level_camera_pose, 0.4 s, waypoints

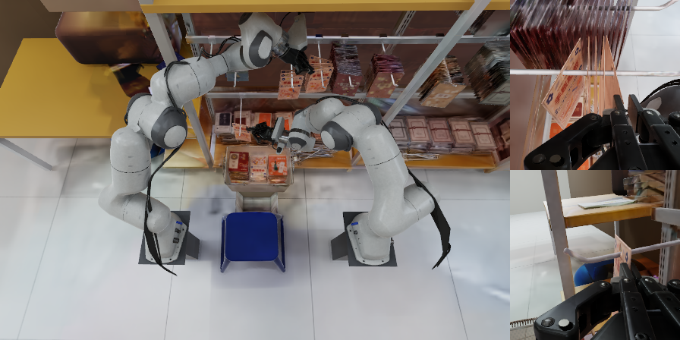R -58 1252 765, -95 4 31, 31 9 95, 3. L 203 861 793, 71 70 -2, -1 -2 -100, 11. Camera 1705, -2 92 39, 100 2 0
R485813441405504531531509595003 L551715448571570498499498400011

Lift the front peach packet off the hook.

R485815446406502535535500594000 L551715448572570498499498400012
